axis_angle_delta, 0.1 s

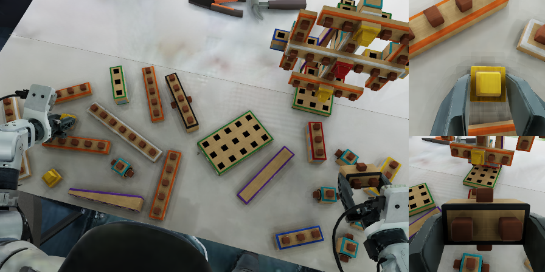R 295 -279 143, 90 29 -31, 30 -95 0, 63. L 317 371 24, 63 -2 -77, -1 -100 2, 31. Camera 90 -33 687, 37 9 -92, 24 -97 0

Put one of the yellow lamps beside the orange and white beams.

right position: 0.0 0.0 0.0; rotation: 0.89 -0.29 -0.36 0.1; gripper: 2.3
left position: 0.2 0.4 0.2; rotation: 0.83 -0.43 0.35 0.9; gripper: 0.0
